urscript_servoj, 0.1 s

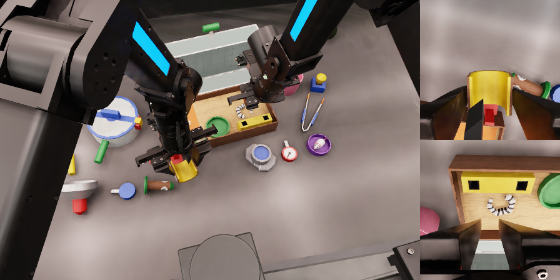R joints 9 156 79 8 1 5, 446 -181 84, 34 3 -94, -7 100 1, 21. L joints -32 156 91 -32 5 -43, 312 28 90, -18 -3 -98, -20 98 1, 50. Camera 32 38 713, 47 -11 -88, -24 -97 0
servoj([0.1563, 2.7238, 1.3704, 0.1436, 0.0093, 0.0933]) # right
rq_move(190) # right
servoj([-0.5641, 2.7271, 1.5915, -0.5527, 0.0950, -0.7534]) # left
rq_move(104) # left

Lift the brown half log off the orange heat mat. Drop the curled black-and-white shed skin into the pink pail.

rq_move(188) # right
servoj([-0.4969, 2.6237, 1.4520, -0.5102, 0.0867, -0.7215]) # left
rq_move(233) # left
